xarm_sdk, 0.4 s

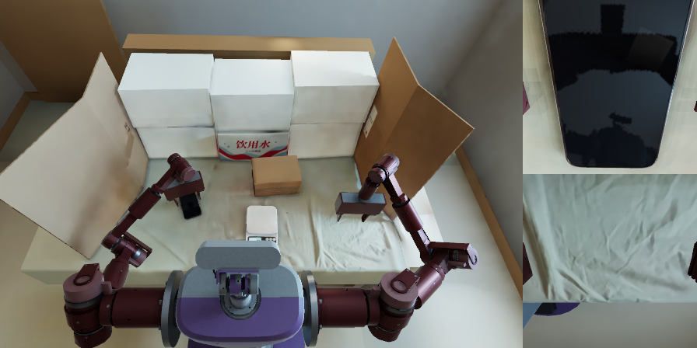R 380 -413 146, -2 1 -100, -1 -100 -1, 92. L 522 264 33, 0 0 -100, 36 -93 0, 92. Camera -154 -27 1245, 56 -3 -83, -1 -100 3
right.set_servo_cartesian([379.6, -412.9, 145.8, -179.3, 0.9, -0.8])
right.set_gripper_position(850)
left.set_servo_cartesian([522.1, 264.4, 32.6, -179.7, 0.1, 21.2])
left.set_gripper_position(850)

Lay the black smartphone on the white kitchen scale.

left.set_servo_cartesian([522.2, 263.1, 18.4, -179.7, 0.4, 21.3])
